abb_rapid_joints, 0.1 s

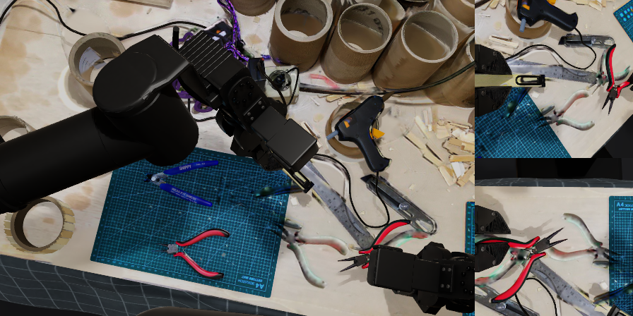R joints 25 -60 23 -151 40 58 74, 195 -217 70, 0 17 -98, 100 0 0, 11. L joints -34 32 -58 -113 -27 26 -84, 330 -10 93, -15 -40 -90, -82 56 -11, 17. Camera 158 24 851, 20 4 -98, 18 -98 0
T_ROB_R: MoveAbsJ [25.5,-60.4,22.8,-151.3,40.2,58.1,74.0], vmax, fine, tool0;
T_ROB_R: g_MoveTo 10.9;
T_ROB_L: MoveAbsJ [-34.0,31.8,-57.7,-113.2,-27.4,25.9,-83.5], vmax, fine, tool0;
T_ROB_L: g_MoveTo 16.8;

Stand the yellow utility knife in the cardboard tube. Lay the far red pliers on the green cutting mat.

T_ROB_R: MoveAbsJ [17.7,-60.0,30.5,-149.9,43.9,54.2,78.3], vmax, fine, tool0;
T_ROB_R: g_MoveTo 0.0;
T_ROB_L: MoveAbsJ [-35.7,35.4,-58.4,-119.2,-30.9,28.5,-87.5], vmax, fine, tool0;
T_ROB_L: g_MoveTo 0.0;
